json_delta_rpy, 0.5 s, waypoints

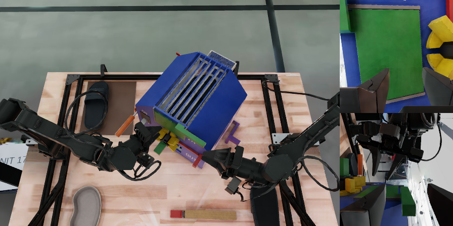R -96 -100 305, 31 95 -1, 0 1 100, 42. L -1 46 251, 61 -74 -28, -17 22 -96, 34. Camera -299 -2 1020, 43 1 -90, 1 -100 -1

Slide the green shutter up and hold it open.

{"right": {"position": {"x": 37.2, "y": 10.5, "z": 3.3}, "rotation": {"roll": 0.9, "pitch": 0.0, "yaw": 0.4}, "grip": 0.52}}
